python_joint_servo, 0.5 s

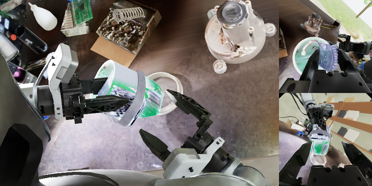R joints 4 -10 11 21 -42 -68 -8, 185 -27 121, 68 69 24, 51 -68 52, 82. L joints -24 32 0 -32 -29 73 -55, 223 32 143, 15 -89 -44, -83 -35 43, 41. Camera -27 -202 705, 38 31 -87, 0 -94 -34
right.servo_j([0.068, -0.175, 0.190, 0.364, -0.734, -1.188, -0.133])
right.gripper.move(0.082)
left.servo_j([-0.420, 0.561, -0.008, -0.554, -0.506, 1.271, -0.959])
left.gripper.move(0.041)

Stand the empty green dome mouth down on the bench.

right.servo_j([-0.019, -0.172, 0.196, 0.525, -0.839, -1.324, -0.257])
left.servo_j([-0.416, 0.488, 0.017, -0.539, -0.528, 1.273, -0.945])
left.gripper.move(0.000)
